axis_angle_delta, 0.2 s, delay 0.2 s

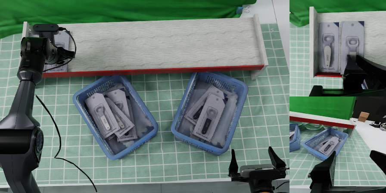R 174 -309 140, 92 -4 -39, 3 -99 16, 100. L 506 300 134, 36 5 -93, 2 -100 -5, 20. Camera 28 11 1024, 35 -1 -94, -2 -100 0

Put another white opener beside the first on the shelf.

right position: 0.0 0.0 0.0
left position: 0.5 0.1 -0.1; rotation: -0.66 -0.74 0.17 1.5; gripper: 1.5
